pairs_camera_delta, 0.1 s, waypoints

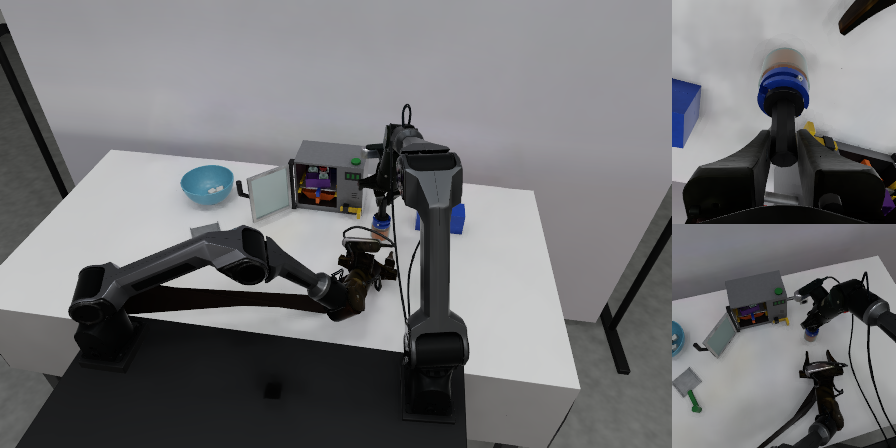R 117 -60 1213, -8 55 83, -98 9 -16, 19. L 100 72 1216, 35 -42 84, -93 -23 28, 67. Camera 888, 0 -76 -65

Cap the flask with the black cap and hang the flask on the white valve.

R: position x=+0 y=+3 z=+4 rotation rx=+1.2 ry=-5.1 rz=-4.9 grip=-19 | L: position x=+0 y=+0 z=+0 rotation rx=-0.4 ry=+0.7 rz=+0.1 grip=+1
